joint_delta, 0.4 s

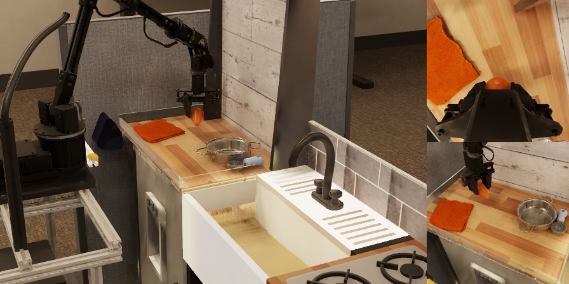R joints 19 23 10 3 58 -52, 338 108 55, -2 -1 -100, 93 -36 -2, 31. Camera -220 -1189 543, 39 84 -37, 91 -42 1

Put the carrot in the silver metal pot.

R302481517500500606482
